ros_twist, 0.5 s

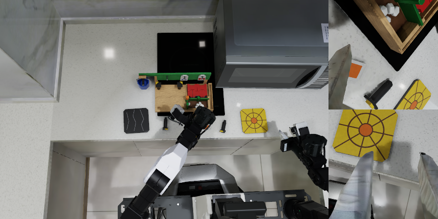R 302 -266 166, 76 16 -63, 20 -98 0, 40. L 403 75 108, 63 -19 -75, 59 -52 62, 76. Camera 59 219 1336, 28 -1 -96, -3 -100 0

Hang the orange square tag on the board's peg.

right_twist: {linear: {x: 0.000, y: 0.000, z: 0.000}, angular: {x: 0.00, y: 0.00, z: 0.00}}
right_gripper: {position: 0.041}
left_twist: {linear: {x: -0.052, y: -0.047, z: -0.059}, angular: {x: -0.44, y: 1.08, z: 1.15}}
left_gripper: {position: 0.077}
